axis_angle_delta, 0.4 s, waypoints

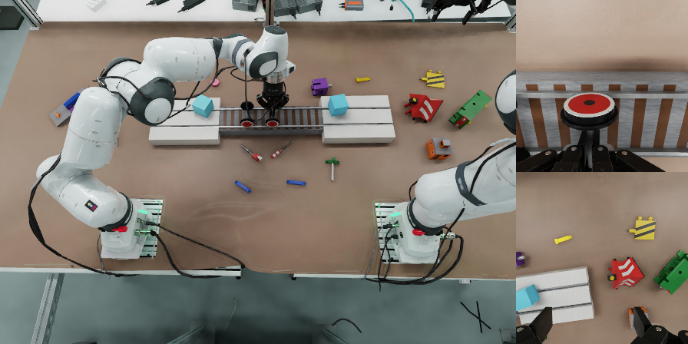R 549 -563 418, -5 1 -100, -13 -99 0, 88. L 426 -16 82, -26 0 -97, 1 -100 -1, 8. Camera -248 14 1157, 36 2 -93, 1 -100 -2

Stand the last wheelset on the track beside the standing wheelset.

left position: 0.1 0.0 0.1; rotation: -0.82 -0.08 0.56 0.7; gripper: 2.0
